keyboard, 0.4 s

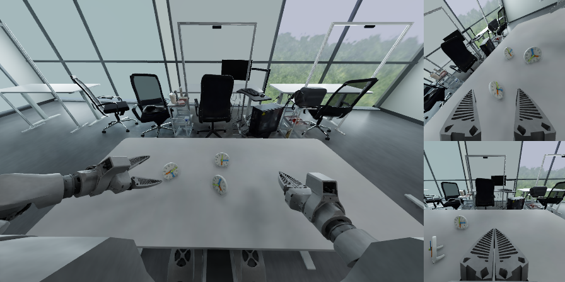R 288 415 327, 1 38 93, 100 1 -1, 0. L -259 419 360, 43 57 70, 57 44 -70, 119. Base. Camera 576, 0 59 81, 100 0 0

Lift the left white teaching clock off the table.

L> a5 r1 w12 e19 j16
